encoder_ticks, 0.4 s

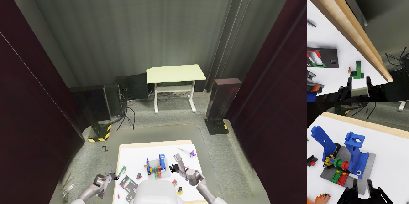R joints -14 45 -18 -120 47 41 -6, 372 -148 167, 56 44 -70, 46 -87 -19, 20. L joints 3 66 31 -97 131 -31 9, 367 338 66, 44 -23 -87, 48 88 1, 30. Camera -55 -9 1386, 71 -2 -71, -6 -100 -3
1886,2565,1839,681,2587,2513,1980,20,2087,2804,2405,946,3537,1698,2148,30

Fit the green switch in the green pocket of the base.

1886,2565,1839,681,2587,2513,1980,20,2048,2750,2433,998,3579,1699,2163,30
